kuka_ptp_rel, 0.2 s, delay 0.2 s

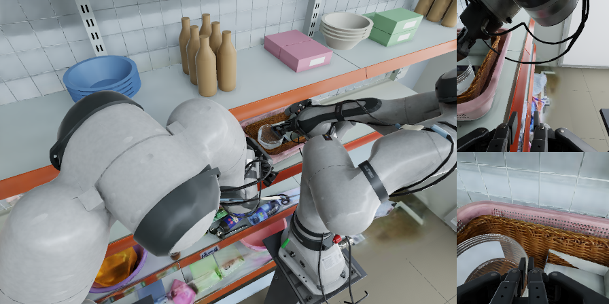R joints 65 -58 -120 -153 -23 190 -69, 468 -505 74, 73 28 -62, 34 -94 -2, 7. L joints -99 30 33 -123 -138 145 139, 241 -331 109, 5 -82 -57, -100 -6 0, 25. Camera -223 75 839, 62 -31 -72, -44 -90 0

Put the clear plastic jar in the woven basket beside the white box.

R: PTP_REL {A1 0.14, A2 0.05, A3 -0.10, A4 -0.03, A5 -0.04, A6 0.31, A7 -0.06}
R: GRIP(0.0)
L: GRIP(24.2)
